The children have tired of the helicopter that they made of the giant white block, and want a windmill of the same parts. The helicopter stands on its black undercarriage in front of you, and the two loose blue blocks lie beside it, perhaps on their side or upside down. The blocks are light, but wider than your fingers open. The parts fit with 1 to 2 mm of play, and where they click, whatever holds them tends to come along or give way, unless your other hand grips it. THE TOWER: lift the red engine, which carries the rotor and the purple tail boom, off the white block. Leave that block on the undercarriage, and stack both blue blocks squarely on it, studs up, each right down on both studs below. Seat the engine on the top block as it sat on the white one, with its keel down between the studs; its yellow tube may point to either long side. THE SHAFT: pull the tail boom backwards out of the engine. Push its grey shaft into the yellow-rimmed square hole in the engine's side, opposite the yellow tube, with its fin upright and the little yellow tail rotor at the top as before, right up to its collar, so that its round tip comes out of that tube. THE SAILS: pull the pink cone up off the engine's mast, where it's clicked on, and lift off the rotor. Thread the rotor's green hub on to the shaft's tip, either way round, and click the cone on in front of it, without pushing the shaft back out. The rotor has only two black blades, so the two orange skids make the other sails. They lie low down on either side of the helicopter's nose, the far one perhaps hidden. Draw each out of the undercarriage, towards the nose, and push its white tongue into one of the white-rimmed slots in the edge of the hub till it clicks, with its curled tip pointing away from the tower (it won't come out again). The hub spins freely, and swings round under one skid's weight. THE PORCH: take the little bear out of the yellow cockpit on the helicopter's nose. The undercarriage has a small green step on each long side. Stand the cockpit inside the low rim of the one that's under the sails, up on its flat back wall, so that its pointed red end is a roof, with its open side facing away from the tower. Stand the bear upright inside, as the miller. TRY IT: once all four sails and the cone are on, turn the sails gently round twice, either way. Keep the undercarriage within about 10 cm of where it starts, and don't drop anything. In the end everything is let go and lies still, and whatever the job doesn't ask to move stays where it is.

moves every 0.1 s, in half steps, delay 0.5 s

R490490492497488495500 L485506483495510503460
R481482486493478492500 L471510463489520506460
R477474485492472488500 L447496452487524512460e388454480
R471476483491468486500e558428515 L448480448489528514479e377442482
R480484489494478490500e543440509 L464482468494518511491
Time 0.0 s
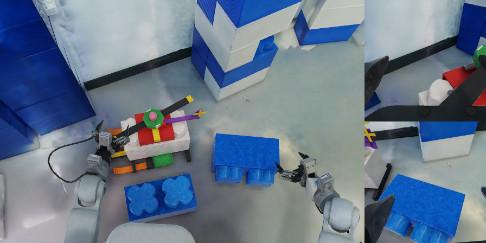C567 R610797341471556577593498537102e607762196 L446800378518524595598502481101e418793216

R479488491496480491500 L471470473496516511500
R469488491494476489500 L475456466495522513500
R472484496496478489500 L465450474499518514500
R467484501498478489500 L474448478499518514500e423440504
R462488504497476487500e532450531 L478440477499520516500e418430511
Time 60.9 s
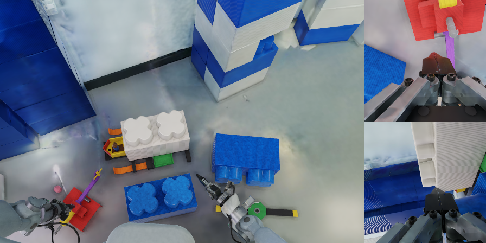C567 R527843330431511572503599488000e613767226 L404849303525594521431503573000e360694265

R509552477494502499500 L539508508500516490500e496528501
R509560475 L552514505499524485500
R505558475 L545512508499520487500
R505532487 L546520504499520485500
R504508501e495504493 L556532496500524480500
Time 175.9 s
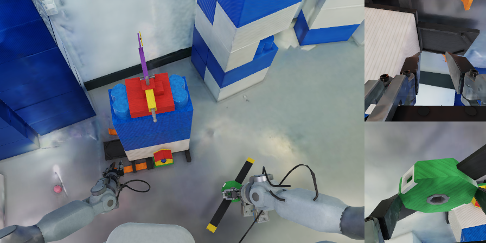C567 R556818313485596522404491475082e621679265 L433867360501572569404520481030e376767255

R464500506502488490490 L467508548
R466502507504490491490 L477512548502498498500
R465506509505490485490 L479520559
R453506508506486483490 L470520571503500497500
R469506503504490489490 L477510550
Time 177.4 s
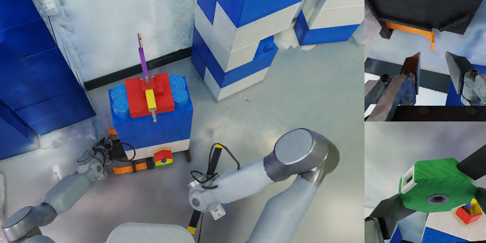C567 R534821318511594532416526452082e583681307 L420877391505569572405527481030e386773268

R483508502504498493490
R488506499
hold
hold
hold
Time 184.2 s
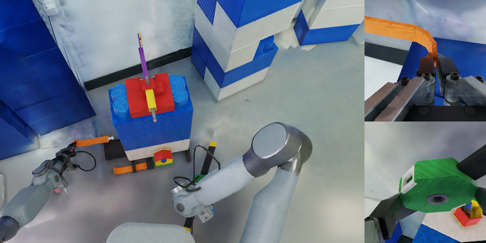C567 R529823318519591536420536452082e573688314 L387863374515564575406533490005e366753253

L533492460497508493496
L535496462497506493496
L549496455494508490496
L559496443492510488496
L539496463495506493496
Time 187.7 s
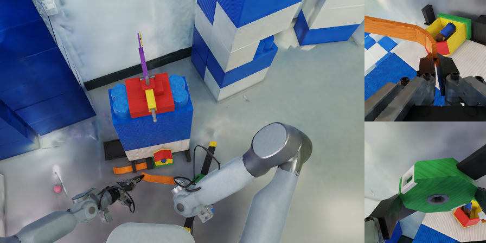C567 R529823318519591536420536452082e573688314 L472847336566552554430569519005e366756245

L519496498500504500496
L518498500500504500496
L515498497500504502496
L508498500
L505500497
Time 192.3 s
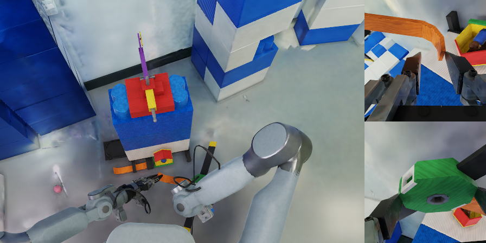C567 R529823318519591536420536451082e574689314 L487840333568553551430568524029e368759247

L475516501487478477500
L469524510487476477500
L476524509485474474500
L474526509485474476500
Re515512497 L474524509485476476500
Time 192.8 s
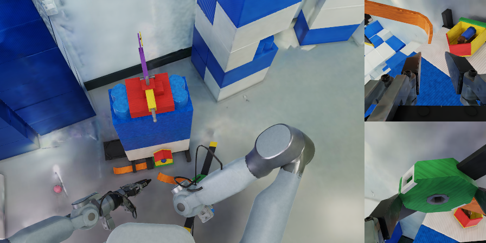C567 R529823318519591536420536452082e576691314 L476835327569548554437576512029e362749243

Re515512497 L474522509485474476500
R488498491495490505490 L474524509485474476500
R475494484492478510490 L478522508485476474500
R470490479491472514490 L475522511485476474500
R468488477490468516490 L475522511485474476500
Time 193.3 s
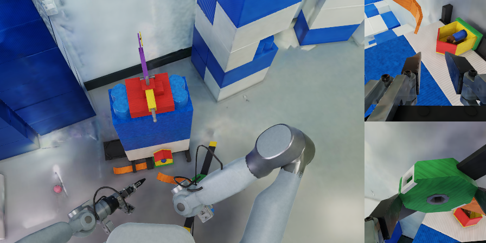C567 R529823318519591536420536452082e578691313 L469841329565541564458589486029e364753238

R468488477490468516490 L476522509485474476500
R470488479490468518490 L478520508485474474500
R469488481490468518490 L476522509485474476500
R471486483490470518490 L476520507485476476500
R468486485492470519490 L476518509487476475500
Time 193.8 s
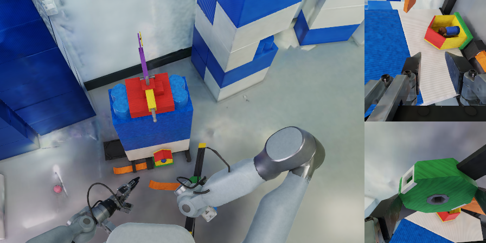C567 R521821314500595531430522432082e585688309 L463847331558536573484593466029e367758233

R472486490494470519490 L476520509485474474500
R471486494493470521490 L476522509485474476500
R472486496495472522490 L477518509485474476500
R471486500495472522490 L477518509485474474500
R467486499495470522490 L478518508487474475500
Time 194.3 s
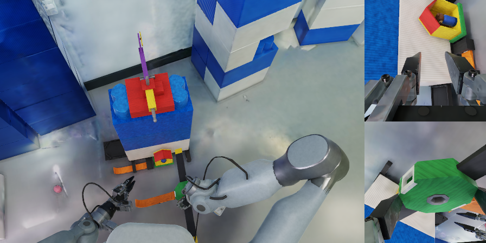C567 R510818308474595519452504413082e594684301 L457852332549535580515587453029e371763228

R466486505497472522490 L476518509487474477500
R466484505499472522490 L476518509485474476500
R465484503499472522490 L477518509485476474500
R463486502499472522490 L478518508485476474500
R458484503499470522490 L476518507485474476500e524516474
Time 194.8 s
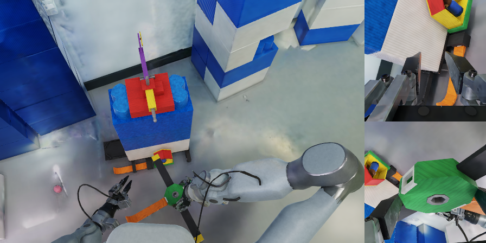C567 R502814305454589504477492403082e600683297 L453857334539536585542575449029e375767223

R456482505501470523490 L477516509485474474500e526518475
R454482506503470523490 L479516510487474475500
R453482502504470521490 L477516511487474477500
R449482501504470521490 L478518508485474474500
R447480499506470522490 L477516509485474474500
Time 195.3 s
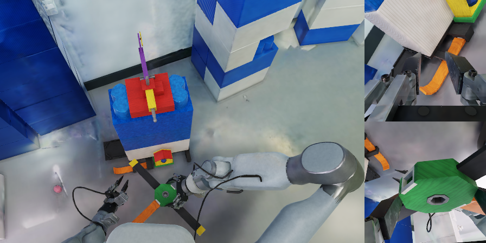C567 R492809304438577487507489401082e598685299 L447862335528541587568555452029e380771219

R447482497508470522490 L477516509487474475500
R446482494508468522490 L477514509487474475500
R446484492510470521490 L478516508487474477500
R446484492512470521490 L477516509487474477500
R448484487514470521490 L479516510487474475500
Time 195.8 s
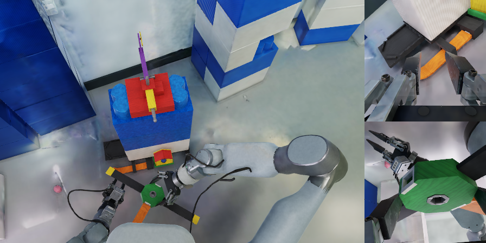C567 R479803302429563468540498408082e591690306 L442868336517549586590528466029e386775214

R448486487514472521490 L477514509487474475500
R467490493508484512490e501540506 L484508507493486486500
R473494492508486510490e510546502 L486506507493486486500
R470490489511484515490 L485512505491482484500
R468488487511484515490 L486508507493484486500
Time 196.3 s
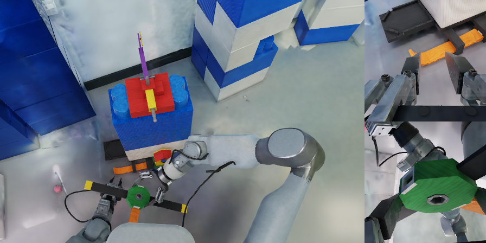C567 R466799299430554453563516424082e583697312 L437873338510557582599503486029e391778212

R473492492510488512490e502536502 L486508507493484486500
R479496493508490510490e511544498 L486506509493484484500
R481494494506492510490 L488506508495486487500
R483494494506494510490 L486506507496488491500
R488496497503498505490e509528498 L488508508494486489500
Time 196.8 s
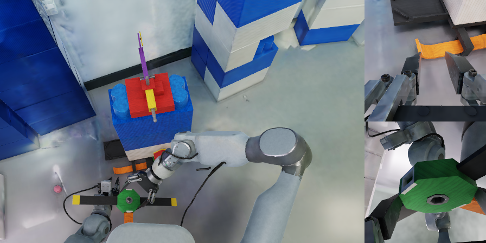C567 R461797295433552447572528436082e580703314 L435876338507562578600491499029e394780211

R494498501e513530495 L486508507493486486500
R495496503 L486506509494486489500
R495496503 L488500508497492493500
R497498503 L495498505
L497498503
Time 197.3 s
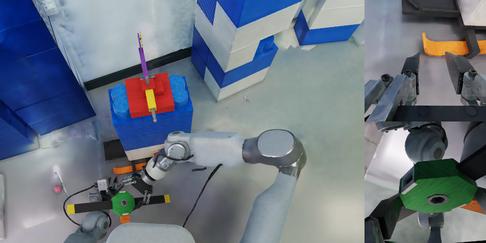C567 R457797293434552445575536444082e579709315 L433878339505566575597479512029e397782210

hold
hold
hold
hold
hold
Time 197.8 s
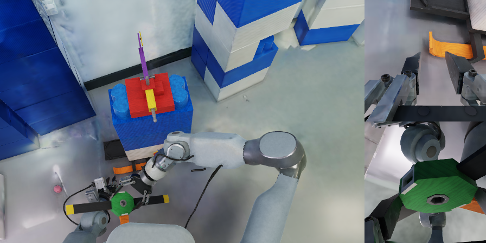C567 R457797294433551445574536443082e581711314 L431879340504568574595474518029e400783211

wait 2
L501516516
L501530531502498500500
L502528529
L504526519
L502522519
L504520517
L503518513
L504516511
L503508507
L505508505
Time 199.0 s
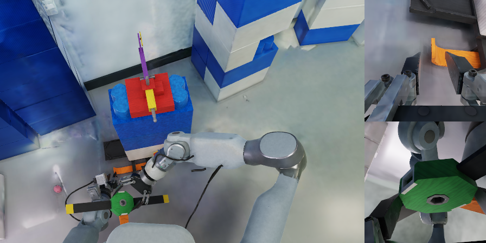C567 R457797294433551445574536443082e581712314 L431884346503567574595474519029e403787216

L505510507
L504512509
L504510509
L503506503500500500471
L504502501500500500471
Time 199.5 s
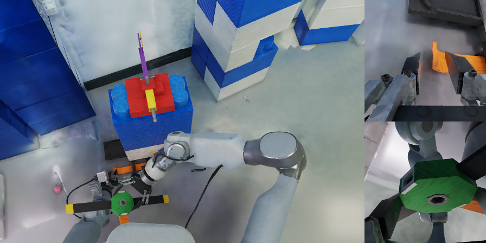C567 R457797294433551445574536443082e581712314 L431888349503567574595474519029e404789220

L502502498500502500481
hold
hold
hold
hold
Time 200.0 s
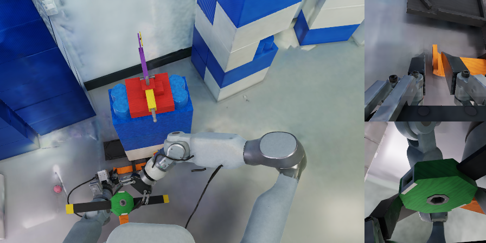C567 R457797294433551445574536443082e581712314 L431889351503567574595474519005e405789222

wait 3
L497496497499500504496
L493492496498500508496
L480492496499500506496
L473492494
L457496491
L449496491
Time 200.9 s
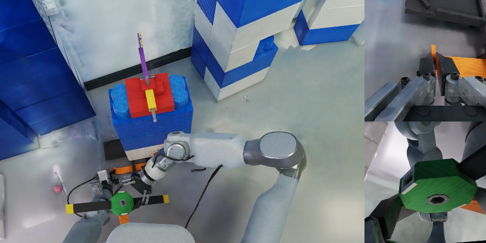C567 R457797294433551445574536443082e581712314 L431889351503567574595475518005e404789221

L442496492
L441498491
L462498496
L466498497
L468496495
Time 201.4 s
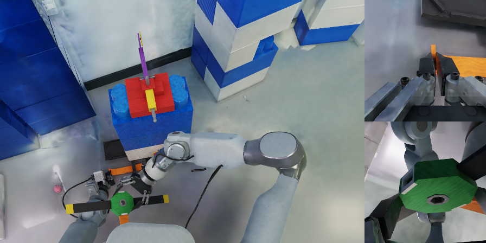C567 R457797294433551445574536443082e581712314 L422888348502568574596478518005e401787220

L458496495
L474496498
L480496500
L482496500
L480496500
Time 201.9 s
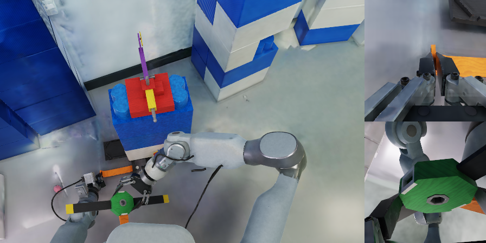C567 R457797294433551445574536443082e581712314 L413888347502568574596478518005e397784219

L484496501
L484496501
L484496501
L485494503
L493494503
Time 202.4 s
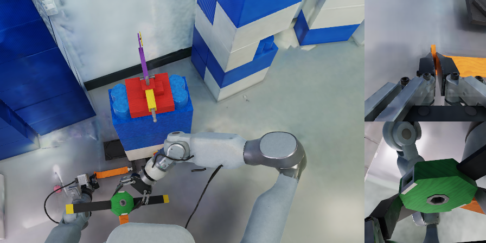C567 R457797294433551445574536443082e581712314 L408888345501568574596478518005e394782218

L497496503
L499496504
L501494504
L501494504
L501496504
